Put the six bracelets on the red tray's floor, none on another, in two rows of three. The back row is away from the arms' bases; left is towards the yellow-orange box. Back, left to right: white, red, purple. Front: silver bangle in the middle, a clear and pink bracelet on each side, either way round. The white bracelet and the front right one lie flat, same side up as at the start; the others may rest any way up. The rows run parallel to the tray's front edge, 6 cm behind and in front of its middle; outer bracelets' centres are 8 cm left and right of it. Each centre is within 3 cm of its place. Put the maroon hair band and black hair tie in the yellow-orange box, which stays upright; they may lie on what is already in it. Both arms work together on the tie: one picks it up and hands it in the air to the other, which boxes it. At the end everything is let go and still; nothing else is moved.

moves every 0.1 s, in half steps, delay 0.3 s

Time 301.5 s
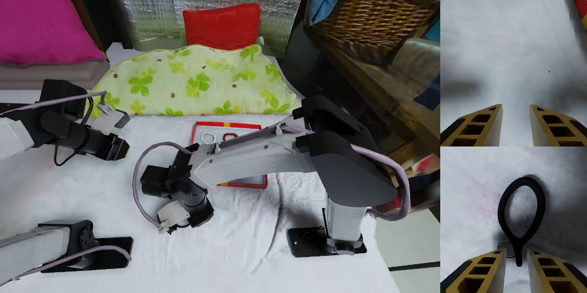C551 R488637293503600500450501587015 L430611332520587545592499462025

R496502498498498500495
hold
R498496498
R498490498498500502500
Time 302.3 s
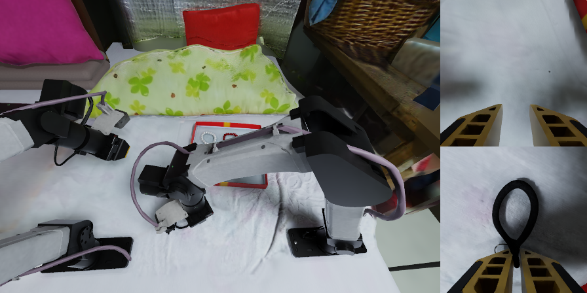C551 R487637293503600500450502586004 L430611332520587545592499462025

R492400503505500520496
R488384505506500523496
R483404507506500523496
R485430507505500518496
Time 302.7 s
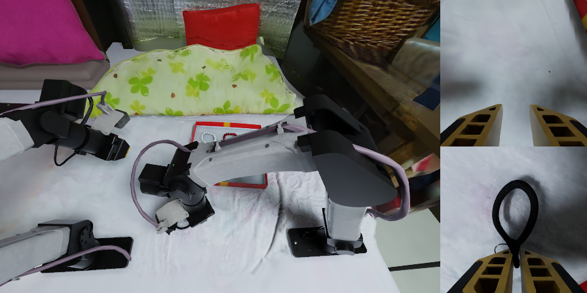C551 R488631292502600499449502586004 L430611332520587545592499462025

R492454505505500512496
R496460506505500510496
R494460506505502510496
R494460506505502510496
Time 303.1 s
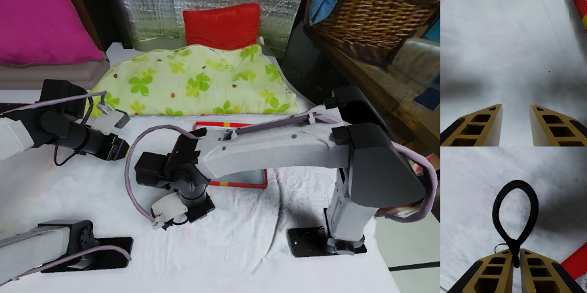C551 R487626293498600499449500586004 L430611332520587545592499462025

R494464506505502510496
R494474506503500508496
R498488504
hold
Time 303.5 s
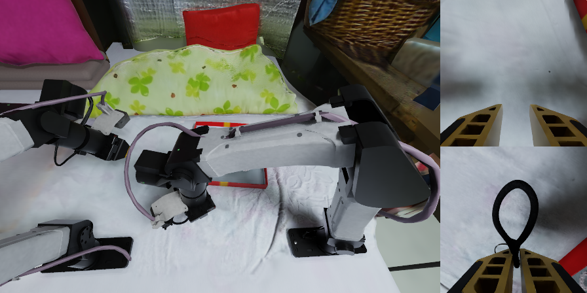C551 R486622293495600500449498586004 L430611332520587545592499462025

R504502504
R502502502
hold
R483498519495502518504
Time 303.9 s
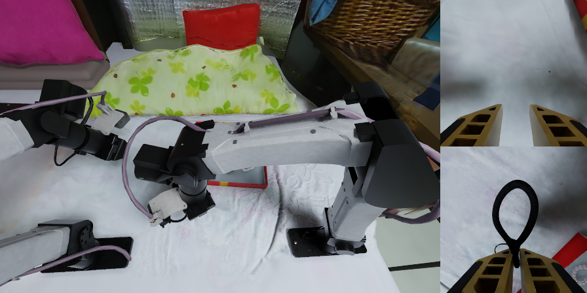C551 R485620293492600500449496586004 L430611332520587545592499462025

R463492537487502535500
R443484564473504546500
R438486578457504547500
R422488581446500554500 L505482488511492487500
R402486577439498564500 L510466479524486474500
R397488571439494572500 L519436461540480445508
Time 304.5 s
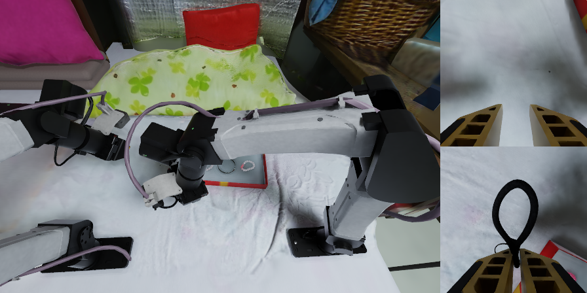C551 R476616304469595495456490589004 L430611332520587545592499462025

R397488567440494580500 L525420452550478423508
R406484559442494580500 L542414451547486405509
R416486552440494576500 L557412454544498395506
R446504530444492554500 L570438481530510410500
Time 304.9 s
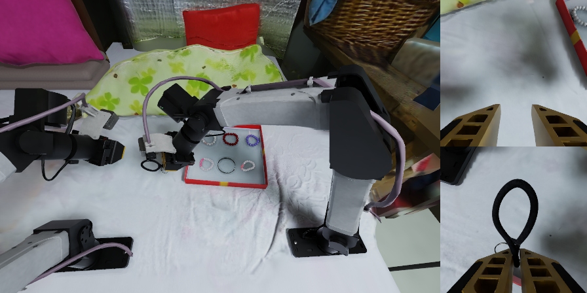C551 R455609326427565480464488592004 L429601326529566569595485474034

R471522514446490530500 L578462504519516429500
R492534495455490509500 L560486504501514452500
R503534492466492500500 L534502494488508467500
R506528494478494496500 L512502495491502481500
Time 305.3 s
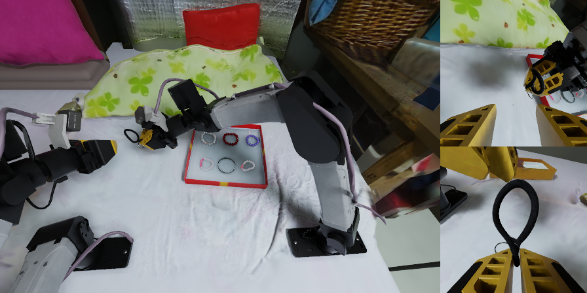C551 R443604335409530471467490594004 L437591325549533581584457467038

R506528498484494497500 L508498497497504490500
R506530500488496495500 L508498497498504494500
R506532502488496495500 L508498497500506496500
R506528504492498495500 L504498498
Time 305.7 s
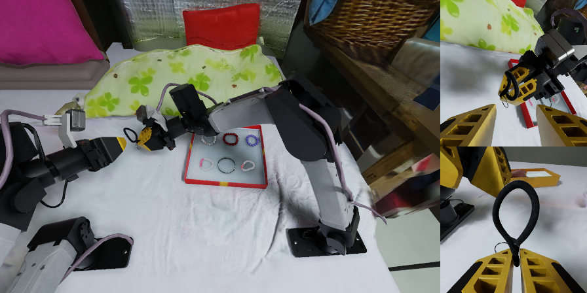C551 R443604334409527468465497594004 L440592325552532579579448468038

R504516502
hold
hold
L498502502
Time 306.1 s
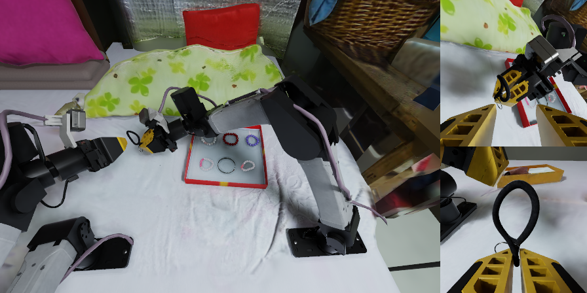C551 R444608334410528465464502593004 L441591324555531578577446466038

L498502502
L498502502
hold
hold
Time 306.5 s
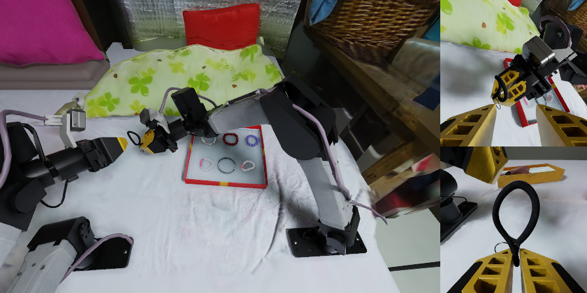C551 R444608334411528465464502593004 L441591324555530577577446466038

hold
hold
L502514522
L505526540
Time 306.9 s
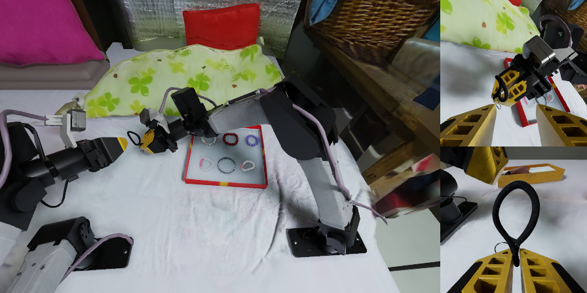C551 R444608334411528465464502593004 L441591324556531577577446466038

L513540547492496499500
L517542543488494497500
L517530539490492497500
L516526535492490497500
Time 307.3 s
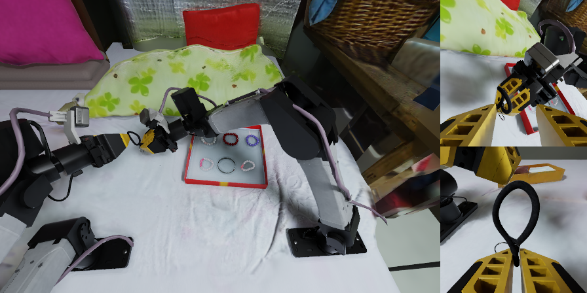C551 R444608334411528465464502593004 L442593330556529578578449462038

L506518523492490497500
L499512512492492497500
L496504506494494498495
L500500502498496498495
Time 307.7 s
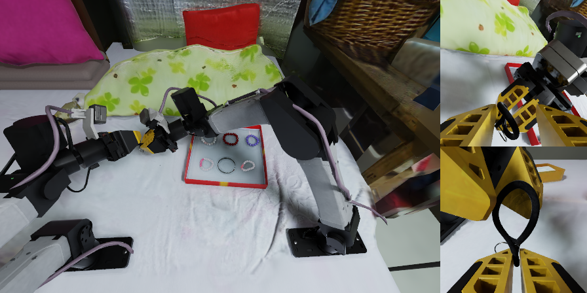C551 R444608334411528465464502593004 L445597336556530577578449463038

L500496502498496498490
L500496502500496498490
L500496500500498498490
L500496500500498498490
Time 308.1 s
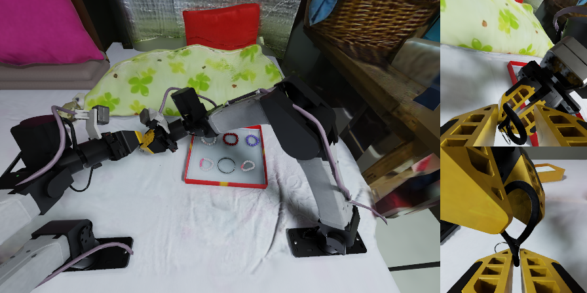C551 R444608334411528465464502593004 L445598336555532577578448466030

L502496498500500498490
L502498500500500500491
L500500500500500500493
L500500500500500500494
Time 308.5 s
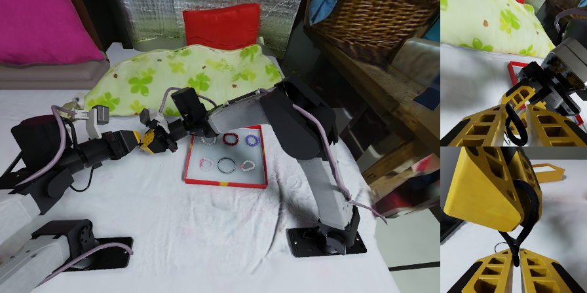C551 R444608334411528465464502593004 L445598336555532578578446467013

L500498500502500500495
L498500500502500502495
L498500500502502504495
R500500496 L500502500502502504495
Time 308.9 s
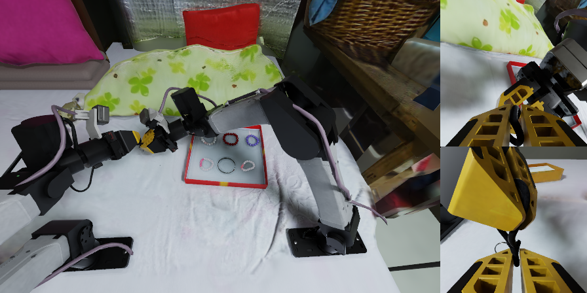C551 R444608334410528466465501594004 L445598336555531578577445468007

R500500496 L502500500504502504495
R500500496 L500500500504502504505
R500500496
R502500496
R502500496
R502500496498498502516
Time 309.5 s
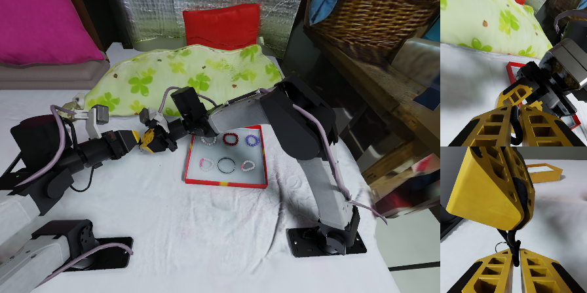C551 R443608335410528466465501594004 L445598336555531578577446467006

R502500496498498502516
R502502496498498500510
R502506502 L500502500496498496500
R513504509 L500502500494498494500
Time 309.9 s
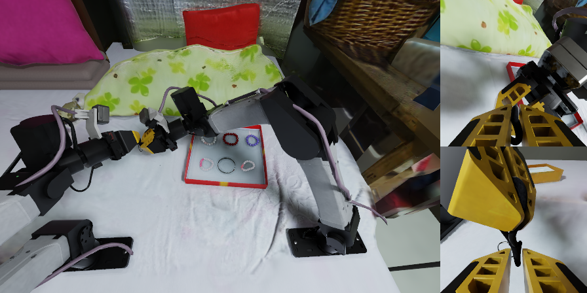C551 R444607334411527464463501593019 L445598336555531578578449464006

R525500514 L500500500494498494500
R549492522 L474492494494490498500
R570484529 L449482490494484504500
R602466535506506494495 L399474485495474512500
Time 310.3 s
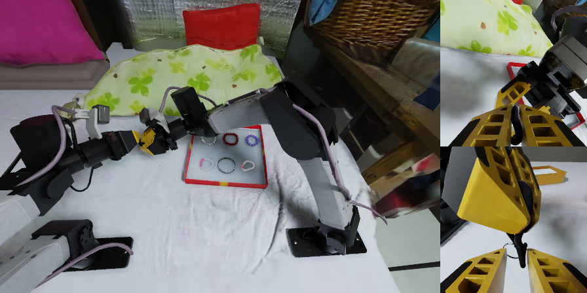C551 R444607334411527463463502593019 L445598336555531578578449465006

R626446537515510491495 L369454483504472522500
R650440537526520472516 L355444480508474529500
R664444536535526454518 L355446476508480533500
R670456540542532439535 L355450478506482534500
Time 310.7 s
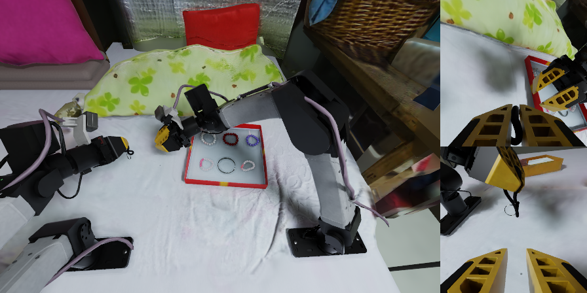C551 R459608339412533466468512594015 L429602332538544582584447490006

R671470548545534429526 L353454480501484536500
R672480558540536421537 L349458479497484536500
R672478566536536418525 L343460477493482536500
R642474564535530434522 L341464475490480533500
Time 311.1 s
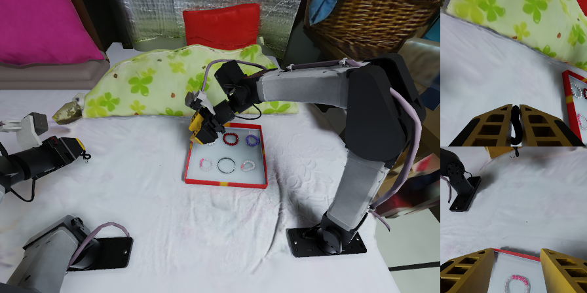C551 R491600341427566481489517598065 L399600326511554583589457516006

R614476556530522446512 L336470472486476529500
R571482539523512466506 L332472470480474527500
R540486527520506479500 L326474468478470523500
R523488518515502489500 L322476465476468520500
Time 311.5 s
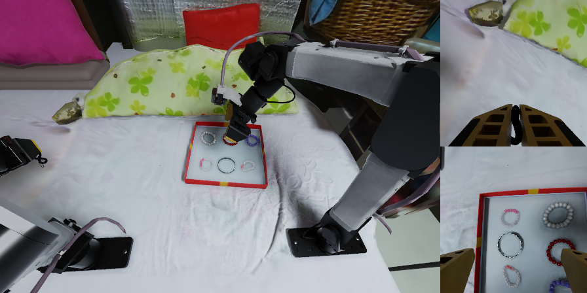C551 R511598347451587495508510599093 L373599322493562578589468534006

R517488513513500493500 L320476463475466516500
R513486511510500495500 L320478461473464512500
R513486509510500495500 L320480459473462510500
R509486509508500497500 L323482455474460504500
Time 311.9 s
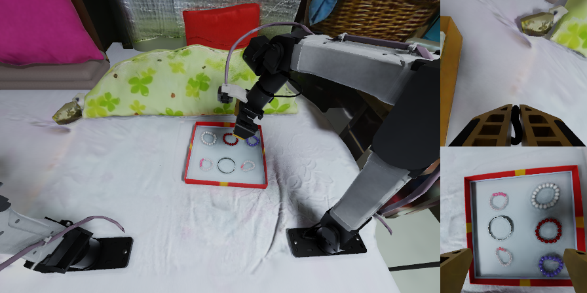C551 R514598349456590499510506599093 L345598317476571566583479552006

R508486507508500499500 L323484451474458500500
R504490504 L321484451474458498500
R502496500 L321484451474458496500
L325496451478460500500
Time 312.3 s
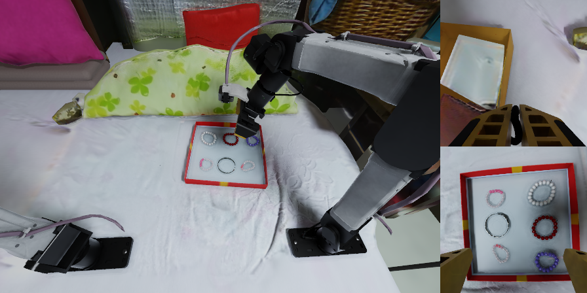C551 R515596350458591502510502599093 L317598312466580549572488568006

L329506452480460505500
L375546457487468509500
L414580466493474516500
L464600475496484502500
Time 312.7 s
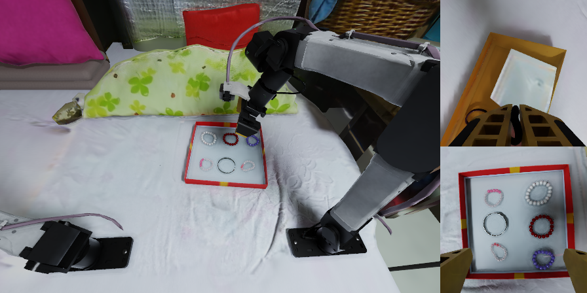C551 R515596350458591503510501600093 L293599307462586534560495580006

L497618480495490482500
L501594484497492482500
L499578486497494486500
L499550488499494490500
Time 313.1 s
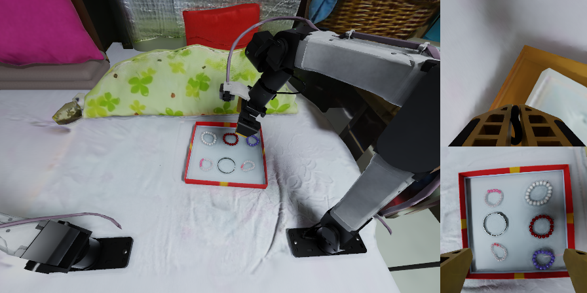C551 R515596350458591503510501600093 L282612305455585528553501585006

L497528488500496494500
L497518490500496496515
L497516490500496496515
L497516488500496496509
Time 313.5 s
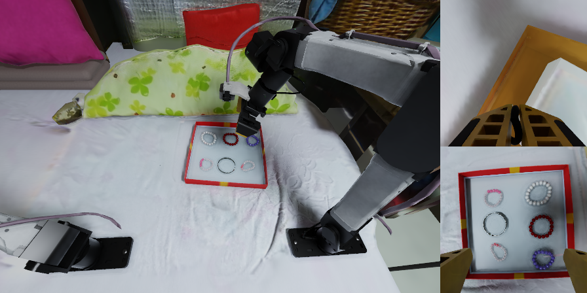C551 R515596350458591503510501600093 L283620304459587527553499585006

L497514490
L497512490
L496506494
L496498498
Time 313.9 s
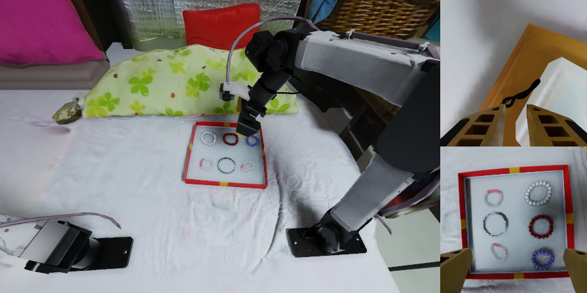C551 R515596350458591503510501600093 L283621304460588526552499585020

L498492502
L496492502
L496490502
L496490502
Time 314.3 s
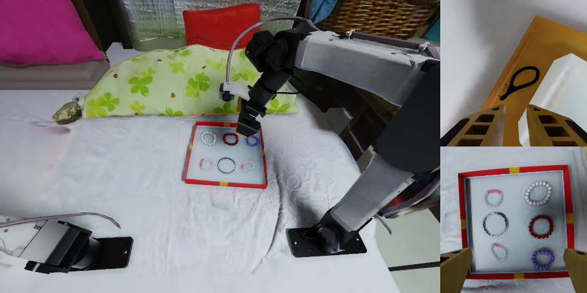C551 R515596350458591503510501600093 L283623303461588526551498586020

L496492502
L498496502
hold
hold
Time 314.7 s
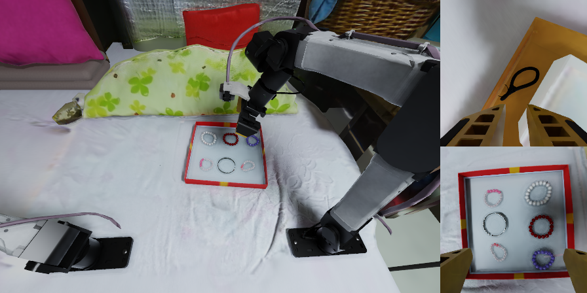C551 R515596350458591503510501600093 L283622303460588526551498586020

hold
L500494500500500502500
L500488500
L500476500502500506500
L500462502501500508500
L500442500501500510500
L500422500503500514500
L500382502508500525523
L496344504514500535523
L498346502517500539538
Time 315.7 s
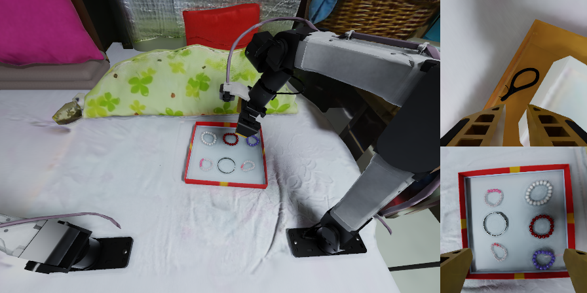C551 R515596350458591503510502600093 L283622303460588526551498586020

L508378501522502536528
L518440499517502517513
L524484502510502501500
L522498506506504496500
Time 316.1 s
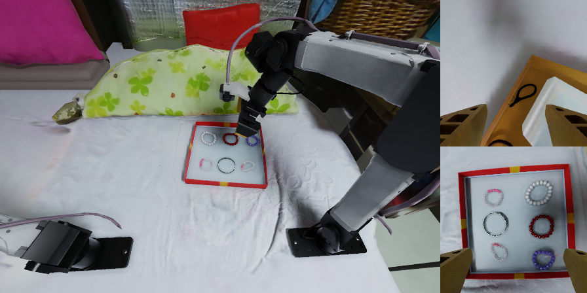C551 R515596350458591503510502600093 L278600303441575530550504586069

L520490507506504498500
L518490505506504498500
L518490505504504500500
L514486503
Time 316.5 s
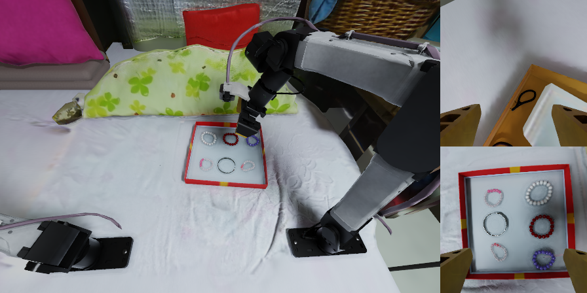C551 R515596350458591503510502600093 L279600303441574532550502587069

L508482503
L504480502
L502488500
hold
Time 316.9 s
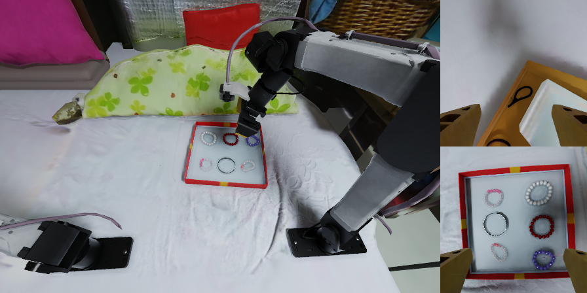C551 R515596350458591503510502600093 L281599303442574534551501586069

L500506500
L498506500
L498504498
L498504498
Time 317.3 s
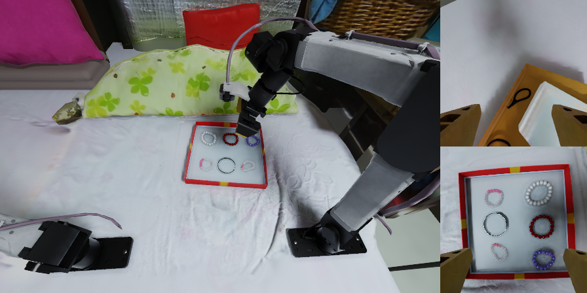C551 R515596350458591503510502600093 L282598303441573534551501586069

L498504500
L498504500
L498504500
L498504500
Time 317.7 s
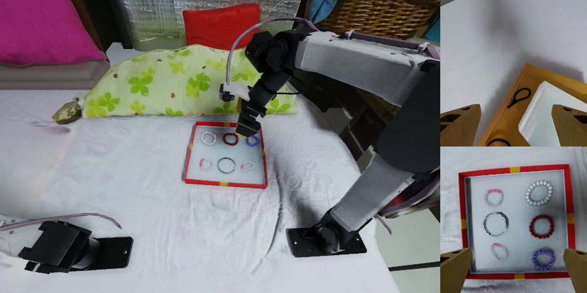C551 R515596350458591503510502600093 L282598303441573534551501586069

L498504500
L498504500
L498504500
hold
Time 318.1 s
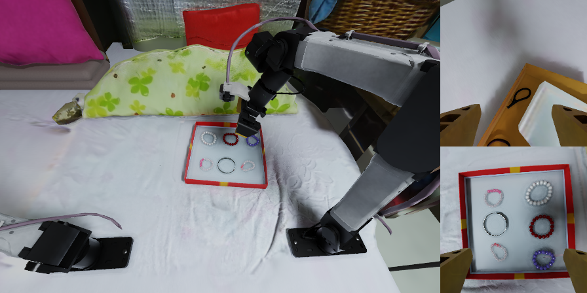C551 R515596350458591503510502600093 L282598303441573534551501586069

L498504500
hold
hold
hold
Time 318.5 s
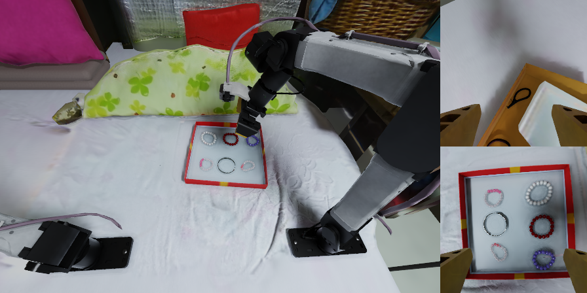C551 R515596350458591503510502600093 L282598303441573534551501586069

done
